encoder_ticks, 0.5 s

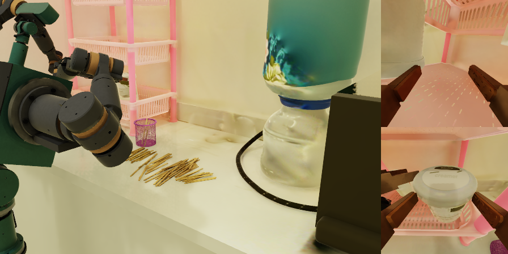R joints -121 -138 -41 43 82 -65 -78, 554 177 238, 95 0 -30, 0 -100 0, 68. L joints 122 -93 -63 -87 54 79 -57, 621 255 239, 74 -67 -10, 64 74 -18, 59. Camera -438 -1005 507, 74 59 -31, 62 -78 0
673,472,1587,2537,2979,1303,1158,68,3438,990,1329,1053,2662,2949,1401,59

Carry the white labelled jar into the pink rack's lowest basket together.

600,486,1537,2513,2958,1400,1133,30,3472,989,1341,1064,2643,2897,1394,60
